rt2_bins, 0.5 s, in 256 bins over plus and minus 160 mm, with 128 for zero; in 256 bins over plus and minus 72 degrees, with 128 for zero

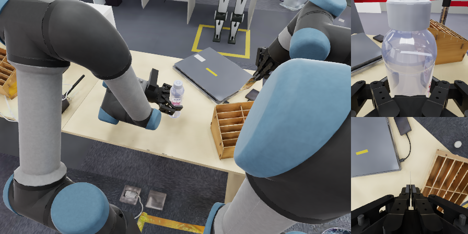R 527 -150 253, 16 29 -94, -77 -57 -30, 3. L 486 109 97, 16 -89 -43, -98 -18 0, 42. Camera -120 -5 753, 62 14 -77, 22 -98 0

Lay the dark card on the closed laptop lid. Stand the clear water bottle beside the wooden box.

0 207 156 64 159 95 159 255 120 103 111 128 128 128 247
